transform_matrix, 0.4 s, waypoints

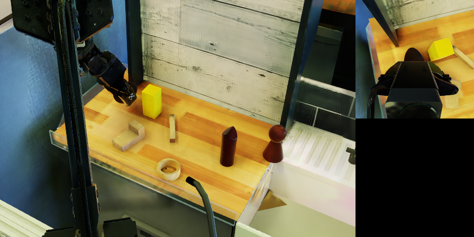R 371 247 45, 48 -12 -87, -24 -97 1, 40. Camera -192 -222 604, 65 39 -65, 52 -86 0
matrix: 0.848 -0.235 0.475 0.371 -0.202 -0.972 -0.121 0.247 0.490 0.007 -0.872 0.045; gripper: 0.040

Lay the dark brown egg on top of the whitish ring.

matrix: 0.817 -0.324 0.478 0.355 -0.285 -0.946 -0.154 0.233 0.502 -0.010 -0.865 0.116; gripper: 0.028
